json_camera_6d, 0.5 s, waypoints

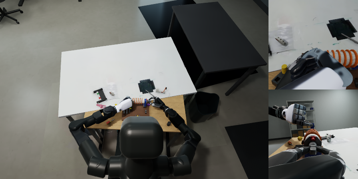R 122 96 1324, -99 -9 -8, 3 -81 58, 11, tips -22 110 162, -23 143 179, -27 98 112, -47 103 114, -64 103 107. L -52 74 1292, 2 -30 95, 100 3 -1, 13, tips 47 114 157, 49 153 161, 42 111 103, 62 113 95, 77 117 89. Camera 1272, 0 -52 -85
{"right": {"position": [0.122, 0.096, 1.324], "rotation": [0.120, -0.577, -0.808, 0.028, -0.811, 0.584], "gripper": 0.011, "thumb": [-0.022, 0.110, 0.162], "index": [-0.023, 0.143, 0.179], "middle": [-0.027, 0.098, 0.112], "ring": [-0.047, 0.103, 0.114], "little": [-0.064, 0.103, 0.107]}, "left": {"position": [-0.052, 0.074, 1.292], "rotation": [0.023, -0.953, -0.301, 1.000, 0.028, -0.012], "gripper": 0.013, "thumb": [0.047, 0.114, 0.157], "index": [0.049, 0.153, 0.161], "middle": [0.042, 0.111, 0.103], "ring": [0.062, 0.113, 0.095], "little": [0.077, 0.117, 0.089]}}

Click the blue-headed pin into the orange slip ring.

{"right": {"position": [0.122, 0.098, 1.325], "rotation": [0.114, -0.582, -0.805, 0.031, -0.808, 0.589], "gripper": 0.000, "thumb": [-0.022, 0.109, 0.162], "index": [-0.023, 0.142, 0.178], "middle": [-0.027, 0.098, 0.112], "ring": [-0.047, 0.103, 0.114], "little": [-0.064, 0.103, 0.107]}, "left": {"position": [-0.052, 0.087, 1.305], "rotation": [0.031, -0.959, -0.281, 0.999, 0.034, -0.006], "gripper": 0.000, "thumb": [0.047, 0.113, 0.157], "index": [0.049, 0.153, 0.161], "middle": [0.042, 0.111, 0.103], "ring": [0.062, 0.113, 0.095], "little": [0.077, 0.117, 0.089]}}
